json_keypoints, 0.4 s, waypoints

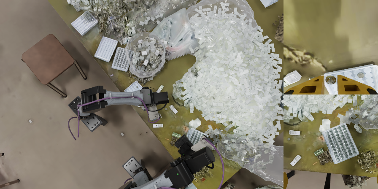R 276 -272 321, 51 1 -86, 1 -100 -1, 93. L 303 16 63, 11 -3 -99, -93 35 -11, 9. Camera 136 -95 1357, 13 14 -98, 73 -69 0
{"right": {"points": [215.0, -273.8, 424.0, 275.8, -216.0, 321.3, 276.7, -329.0, 320.3]}, "left": {"points": [290.1, 19.7, 182.1, 289.3, 21.1, 61.2, 316.7, 10.8, 64.5]}}

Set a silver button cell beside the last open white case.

{"right": {"points": [214.9, -273.8, 424.0, 275.7, -215.9, 321.3, 276.5, -328.9, 320.3]}, "left": {"points": [289.8, -63.0, 179.8, 287.8, -62.3, 59.2, 308.9, -75.0, 61.3]}}
